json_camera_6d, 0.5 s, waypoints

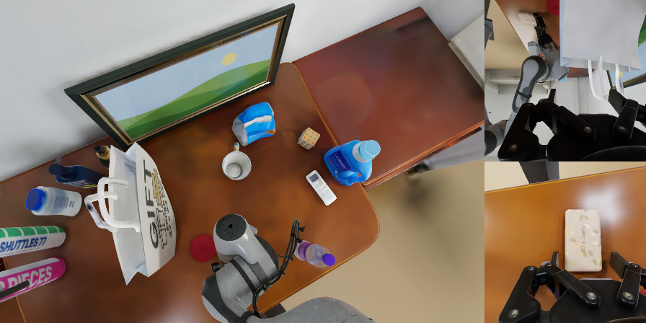R -19 356 833, 2 62 78, -96 24 -17, 86. L -305 227 387, 67 -24 70, -46 -88 13, 88. Camera 904, 12 -21 -97
{"right": {"position": [-0.019, 0.356, 0.833], "rotation": [0.289, 0.747, -0.598, -0.957, 0.236, -0.168], "gripper": 0.086}, "left": {"position": [-0.305, 0.227, 0.387], "rotation": [-0.588, 0.411, 0.697, -0.458, -0.879, 0.132], "gripper": 0.088}}

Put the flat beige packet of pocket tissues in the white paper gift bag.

{"right": {"position": [-0.019, 0.357, 0.834], "rotation": [0.290, 0.747, -0.598, -0.957, 0.241, -0.162], "gripper": 0.086}, "left": {"position": [-0.305, 0.227, 0.387], "rotation": [-0.589, 0.409, 0.697, -0.457, -0.880, 0.131], "gripper": 0.089}}
